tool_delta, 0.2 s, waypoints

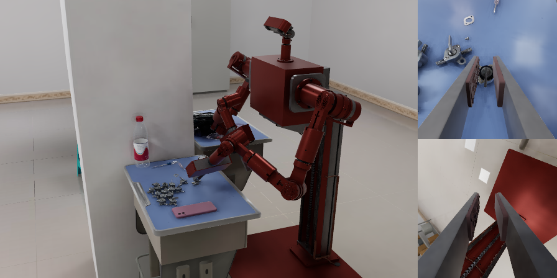R 174 800 1836, 40 81 -43, -55 59 59, 18. L -49 798 1731, -37 67 64, 86 0 50, 15. Camera 830, 0 34 94, 100 0 0

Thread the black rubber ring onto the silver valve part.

R504500498500501500499 L501499502500493500495
